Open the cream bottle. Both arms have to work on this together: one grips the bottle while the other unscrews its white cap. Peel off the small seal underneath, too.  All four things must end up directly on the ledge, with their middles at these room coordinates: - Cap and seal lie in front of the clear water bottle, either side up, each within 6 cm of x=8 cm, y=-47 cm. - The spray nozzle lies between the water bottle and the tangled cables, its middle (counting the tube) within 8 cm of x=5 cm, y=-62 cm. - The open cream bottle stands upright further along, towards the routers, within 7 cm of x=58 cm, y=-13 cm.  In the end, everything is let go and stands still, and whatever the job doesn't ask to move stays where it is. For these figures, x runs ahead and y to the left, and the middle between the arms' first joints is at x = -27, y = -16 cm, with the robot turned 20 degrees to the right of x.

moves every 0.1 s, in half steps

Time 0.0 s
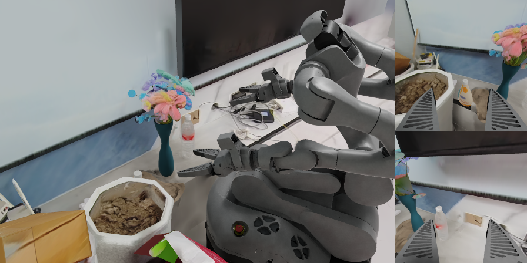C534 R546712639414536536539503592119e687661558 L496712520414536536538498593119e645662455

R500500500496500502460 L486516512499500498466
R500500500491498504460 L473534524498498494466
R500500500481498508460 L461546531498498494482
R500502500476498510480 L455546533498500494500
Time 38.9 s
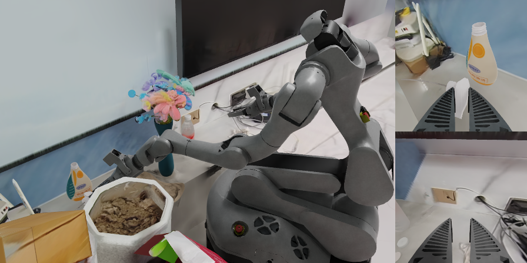C534 R546752670432553551560501580041e684674623 L402772545424565496511519598030e536696505

L498496496
L498496496
L498496496
L498496496
hold
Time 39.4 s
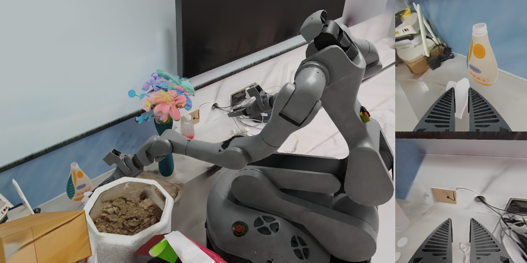C534 R547752670432553551560501580041e684674623 L401772545424565495511519598030e536696505

hold
hold
L518492512501510502500
L538484524502520506500
L557484529500526506500
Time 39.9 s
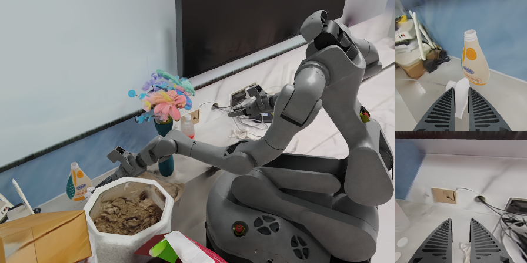C534 R547752670432553551560501580041e684674623 L406768549422563503519519596030e542700501

L565486527500528506500
L561484529500526506500
L561484527500526506500
L562482531500528506500
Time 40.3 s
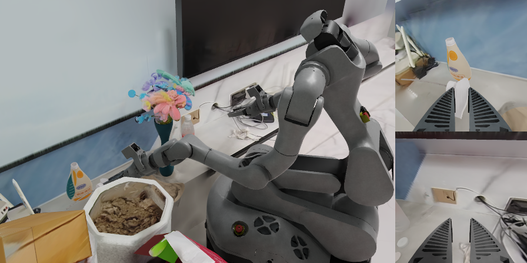C534 R547752670432553551560501580041e684674623 L417764555421559518535519592030e552705491

L561484527500526506500
L563484526500526506500
L566480529500528506500
L562482525502524504500
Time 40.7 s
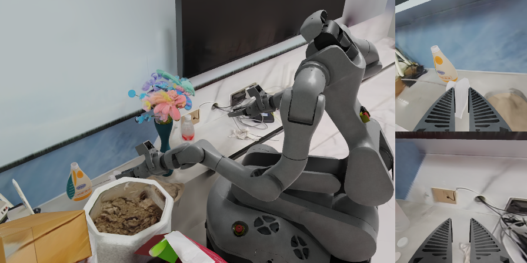C534 R547752670432553551560501580041e684674623 L429760560423555532550520584030e560706480

L564484519502524504500
L572482523502526504500
L570486519501522502500
L571488514501520502500
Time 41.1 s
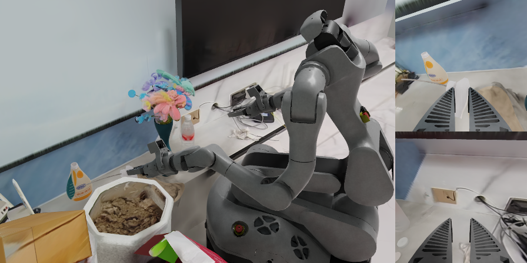C534 R547752670432553551560501580041e684674623 L441756563427553543561522576030e566705470

L577486514500522500500
L574488511500520500500
L572488501499518498500
L576490497499518498500
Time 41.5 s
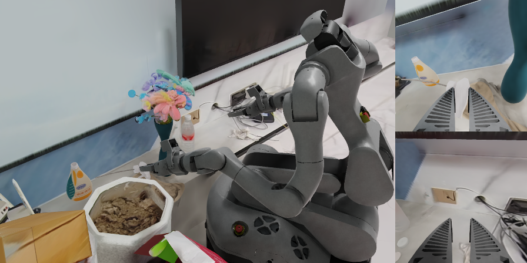C534 R547752670432553551560501580041e684674623 L454752563433553552570523568030e572702461

L576490495499516498500
L579492494498516496500
L581490491498516496500
L582492488498516496500
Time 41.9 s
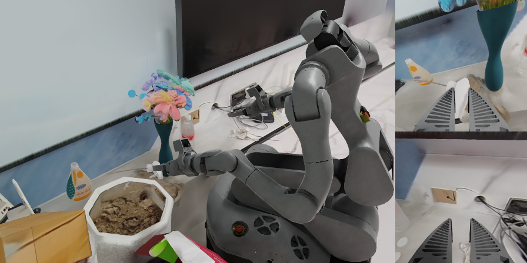C534 R547752670432553551560501580041e684674623 L468750561439555557577523560030e579698451

L582494490498516496500
L583492492498516496500
L583492492500516496500
L585492491500516496500
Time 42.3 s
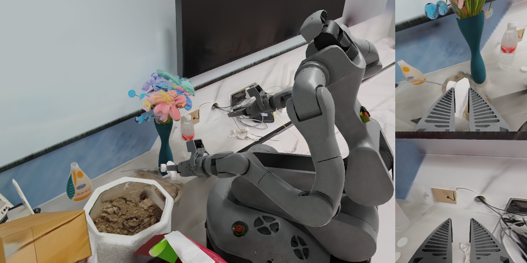C534 R547752670432553551560501580041e684674623 L482747558445556562582523552030e586691443

L587494491498516494500
L585492491498516494500
L585492496498518496500
L586494499500520496500
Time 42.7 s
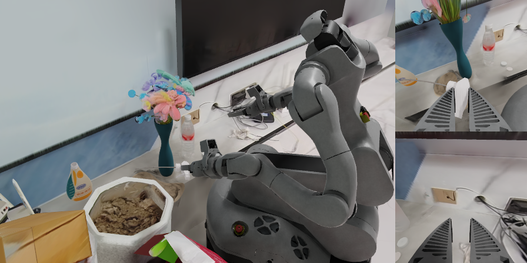C534 R547752670432553551560501580041e684674623 L497745555453558566587522543030e593683436

L574496500500518496500
L574496507500520496500
L582494510500526496500
L560496510501520497500
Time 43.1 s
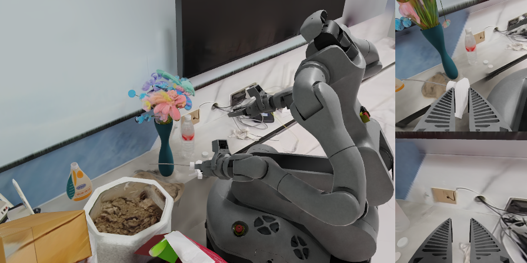C534 R547752670432553551560501580041e684674623 L510744555463559571593521531030e595676430

L554498517501522497500
L564498524501530497500
L564502530501538497500
L559504534501540497500
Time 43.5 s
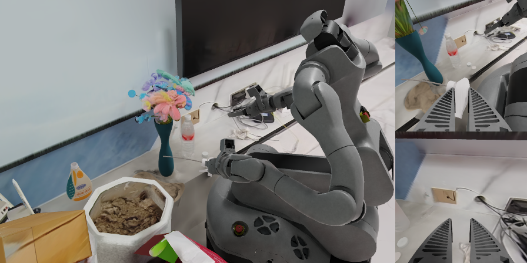C534 R547752670432553551560501580041e684674623 L521744559480559578597520510030e590673428

L545502542503540501500
L544502549504542500500
L539502547504544500500
L534500547504542500500
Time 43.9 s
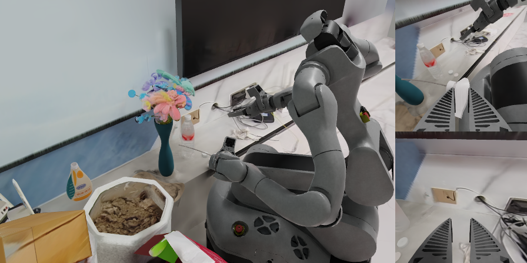C534 R547752670432553551560501580041e684674623 L532746568504558581597519482030e575675430

L529500549503540503500
L525500550503538503500
L516504556503534503500
L512508560503530503500
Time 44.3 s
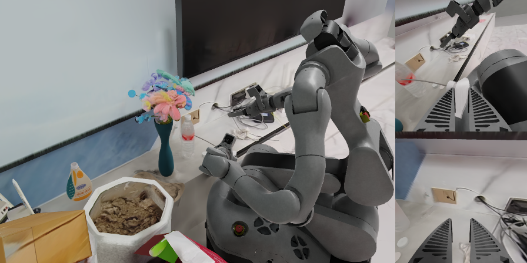C534 R547752670432553551561501580041e684674623 L540749578525557579589519458030e559680438

L504510568504522505500
L502512573502518506500
L500504552502512504500
L495506552503506501500
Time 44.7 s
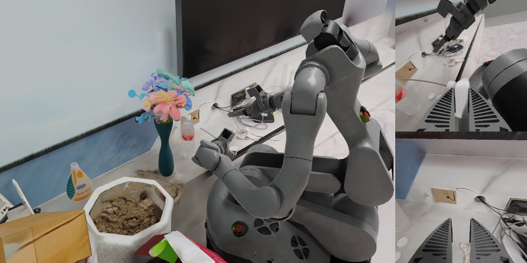C534 R547752670432553551561501580041e684674623 L542752590532556576584521449030e550688449

L503522559500506500500e463522552
L504518557e462516550
L487516559
L492524566
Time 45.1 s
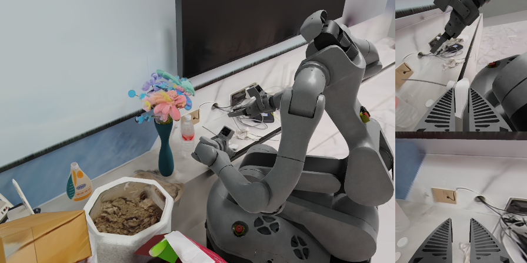C534 R547752670432553551561501580041e684674623 L543757601534557575582521447030e545692459

L496524571
L494522571499498503500
L494524571
L497522572
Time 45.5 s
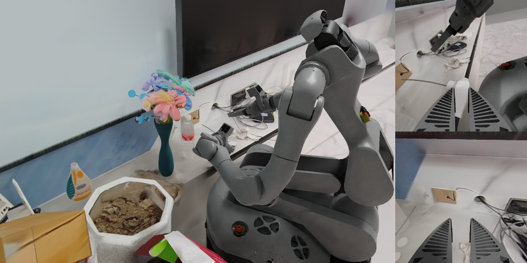C534 R547752670432553551561501580041e684674623 L543763614533558575583521448030e543697471

L497524572500498500500
L497524572
L497524572500498500500
L496528571
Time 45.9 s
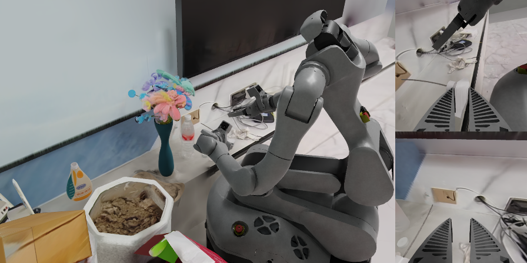C534 R547752670432553551561501580041e684674623 L543769627532558575584520449030e541699484

L497532566501500502500
L496524549
L496524538
L495530530
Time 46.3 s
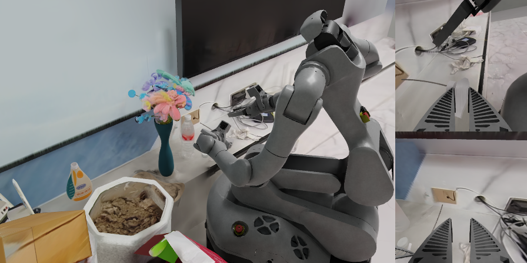C534 R547752670432553551561501580041e684674623 L542775636531558575584521450030e539699494

L495530526
L496516517
L496512512
L498514512
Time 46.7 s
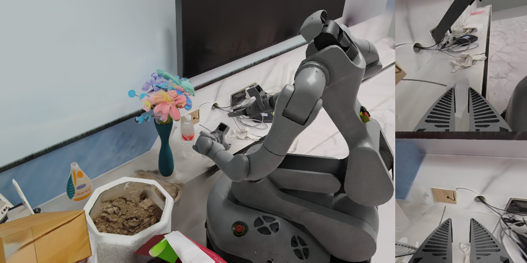C534 R547752670432553551561501580041e684674623 L541779639531558575584521450030e538698499

L498516512
L499512509
L499510507
L499508507
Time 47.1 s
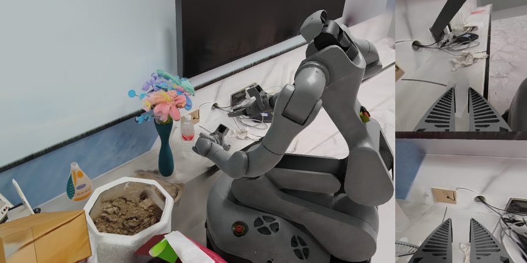C534 R547752670432553551561501580041e684674623 L541782641531558575584521450030e538697502

L499508507
L499508507
L500506506
L500502504
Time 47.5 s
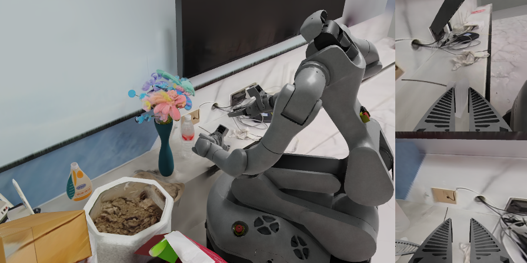C534 R547752670432553551561501580041e684674623 L540783642531558575584521450030e537697504

hold
hold
hold
hold
L500500500498500501520
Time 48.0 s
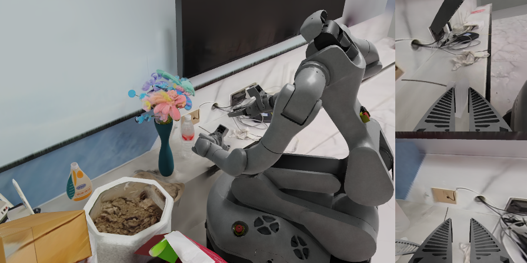C534 R547752670432553551561501580041e684674623 L540783642531558575584521449032e537697505

L500500500498500501520
L502500499500500500514
hold
hold
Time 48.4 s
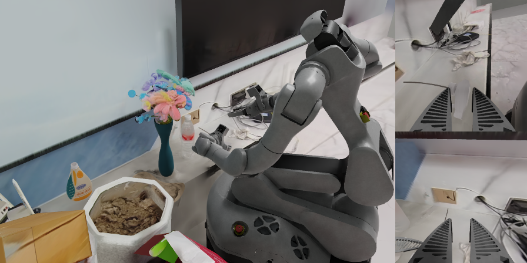C534 R547752670432553551561501580041e684674623 L540783642531558575583521449048e537697504

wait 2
L497470493
L495440489
L491410484500496500500
L494398481499492498500
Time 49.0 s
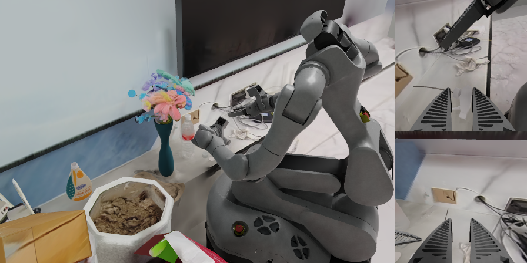C534 R547752670432553551561501580041e684674623 L539770640529559575584522451048e537698498

L498436486
L503480492
L503500497
hold
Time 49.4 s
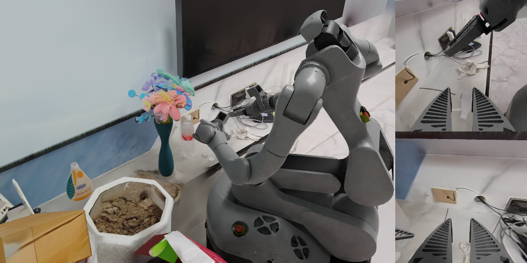C534 R547752670432553551561501580041e684674623 L539765639528559576585521452048e538698494

hold
hold
hold
hold
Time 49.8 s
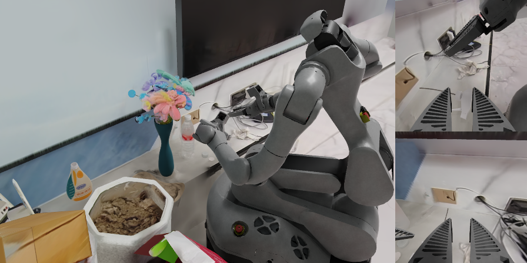C534 R547752670432553551561501580041e684674623 L539765639528559576585521452048e538698494

hold
hold
hold
hold
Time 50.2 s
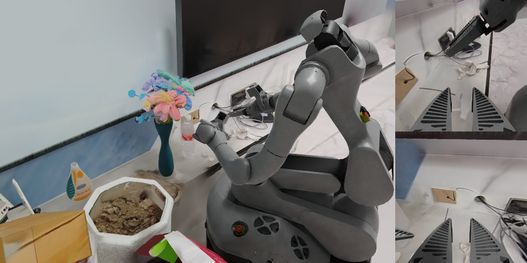C534 R547752670432553551561501580041e684674623 L539765639529559576585521452048e538698494

hold
hold
hold
hold
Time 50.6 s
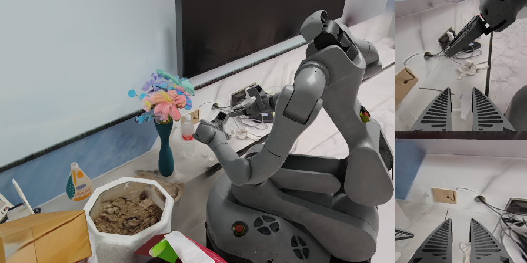C534 R547752670432553551561501580041e684674623 L539765639529559576585521452048e538698494

done
